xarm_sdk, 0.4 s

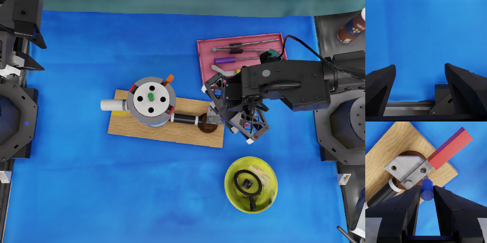R 1 -112 117, -1 -2 -100, -77 -64 2, 12. L 120 303 163, -1 -25 -97, -100 -2 2, 47. Camera -129 7 668, 21 -3 -98, 1 -100 3
right.set_servo_cartesian([1.1, -111.8, 117.0, 179.1, -0.6, -50.5])
right.set_gripper_position(148)
left.set_servo_cartesian([119.6, 303.4, 163.1, 179.1, -14.7, -88.5])
left.set_gripper_position(595)

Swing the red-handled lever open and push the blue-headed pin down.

right.set_servo_cartesian([3.3, -110.8, 112.3, 179.2, -0.7, -50.8])
right.set_gripper_position(0)
left.set_servo_cartesian([119.5, 303.5, 163.2, 179.1, -14.7, -88.5])
left.set_gripper_position(596)
